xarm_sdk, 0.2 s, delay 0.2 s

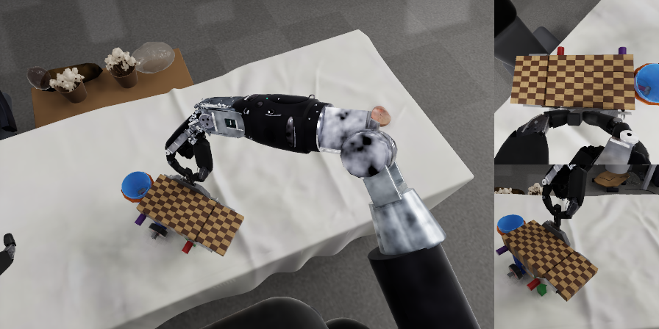R 412 -6 183, -41 26 -88, 73 67 -14, 12, tips 27 24 141, 16 59 139, 2 26 75, -14 30 76, -32 34 79. L 474 379 134, 79 -13 -60, 61 5 79, 36, tips -16 18 141, -5 77 137, 6 33 70, 22 35 69, 39 39 70. Camera 125 -7 764, 41 -18 -89, -39 -92 1
right.set_servo_cartesian([412.4, -6.4, 183.5, -170.6, -27.4, 127.9])
right.set_gripper_position(103)
right.move_thumb(27.3, 24.5, 141.4)
right.move_index(15.9, 59.0, 139.2)
right.move_middle(1.8, 26.4, 74.6)
right.move_ring(-14.4, 29.7, 76.1)
right.move_little(-31.7, 33.5, 78.7)
left.set_servo_cartesian([474.3, 378.6, 133.6, 127.2, 6.6, 85.6])
left.set_gripper_position(288)
left.move_thumb(-15.6, 18.4, 141.4)
left.move_index(-5.4, 77.4, 137.0)
left.move_middle(5.7, 33.0, 69.5)
left.move_ring(22.1, 34.6, 68.6)
left.move_little(38.7, 38.8, 69.5)

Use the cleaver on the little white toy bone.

right.set_servo_cartesian([412.0, -7.2, 172.0, -170.2, -27.9, 127.6])
right.set_gripper_position(0)
right.move_thumb(27.3, 24.0, 141.6)
left.set_servo_cartesian([474.3, 378.4, 133.5, 127.2, 6.6, 85.6])
left.set_gripper_position(326)
left.move_thumb(-15.6, 18.7, 141.3)
left.move_index(-5.4, 77.2, 137.0)
